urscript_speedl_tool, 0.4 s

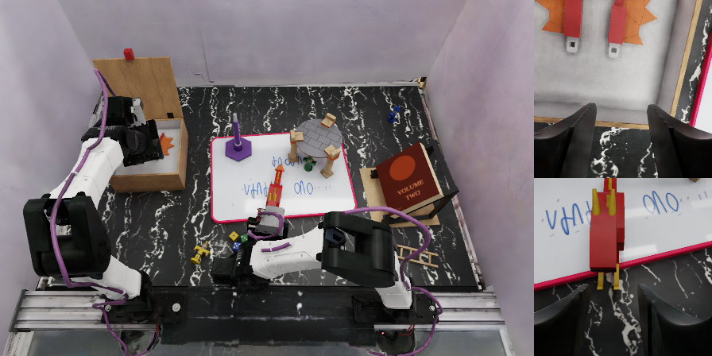R 17 860 365, 19 29 94, 98 -3 -19, 45. L -310 800 539, -2 82 57, 97 -11 20, 51. Camera 930, 1 86 51, 100 -1 0

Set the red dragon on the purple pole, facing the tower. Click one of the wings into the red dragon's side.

speedl(in_tool([-0.001, 0.005, 0.001, 0.00, -0.02, 0.00]), a=5) # right
rq_move(126) # right
speedl(in_tool([0.046, -0.005, 0.042, 0.04, -0.12, 0.22]), a=5) # left
rq_move(112) # left
